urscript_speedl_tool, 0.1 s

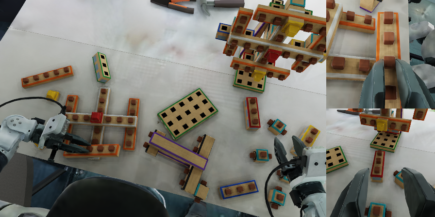R 287 545 142, -7 32 95, 100 1 7, 39. L -207 635 148, 88 44 -19, -8 -24 -97, 13. Camera 687, 0 92 38, 100 0 0

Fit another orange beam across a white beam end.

speedl(in_tool([0.000, 0.000, 0.000, 0.00, 0.00, 0.00]), a=5) # right
rq_move(134) # right
speedl(in_tool([0.000, 0.000, 0.000, 0.00, 0.00, 0.00]), a=5) # left
rq_move(255) # left
